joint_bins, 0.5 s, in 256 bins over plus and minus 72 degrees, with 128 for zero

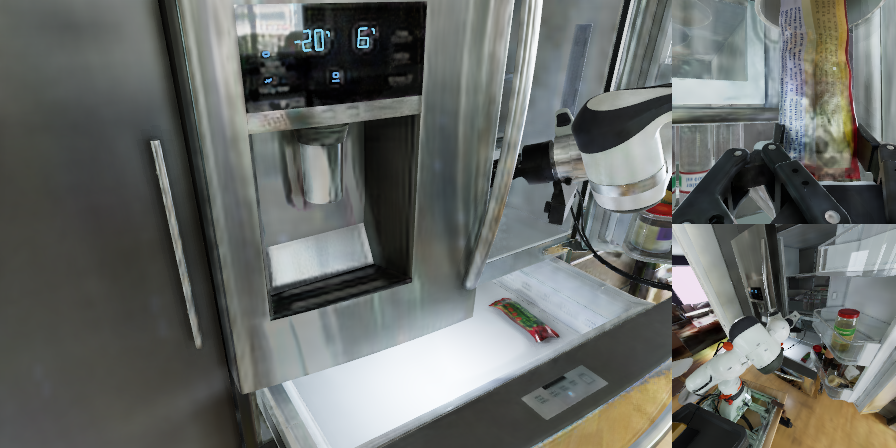R joints 82 -57 -93 -131 15 194 -74, 679 -202 207, 92 19 -35, -20 98 1, 56. Camera 258 554 501, 66 -62 -43, -69 -72 -3

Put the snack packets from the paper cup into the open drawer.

122 138 135 131 129 120 137 48
